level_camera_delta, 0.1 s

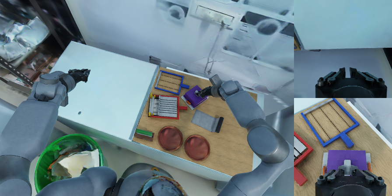R 339 977 482, -27 89 37, 81 0 58, 16. L -303 700 476, 14 65 75, -96 -10 26, 12. Camera 1068, 0 91 42, 100 0 0

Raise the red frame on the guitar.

R500462502501500501484 L534518497495510503506
